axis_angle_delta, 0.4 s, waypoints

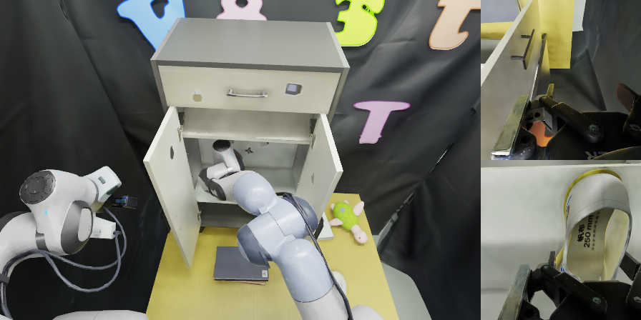R 702 62 350, 25 1 -97, 2 100 2, 88. L 347 360 653, 48 0 -88, 0 100 0, 87. Camera -111 -54 1354, 69 4 -72, 6 -100 0

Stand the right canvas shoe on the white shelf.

right position: -12.3 -1.7 3.8; rotation: -0.10 -0.99 0.05 9.9; gripper: 8.8
